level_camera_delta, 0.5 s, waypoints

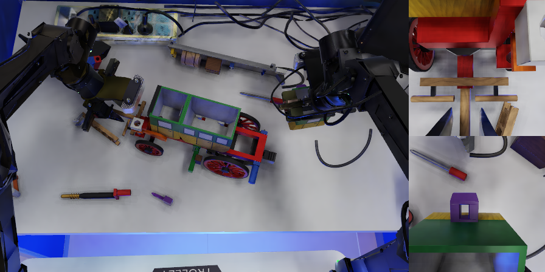R 261 738 371, -4 96 26, 98 -1 19, 70. L -134 801 381, 48 86 -14, -29 0 -96, 27. Camera 856, 5 92 38, 100 -6 0

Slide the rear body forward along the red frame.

R449472457500429501459 L501507501501499502499
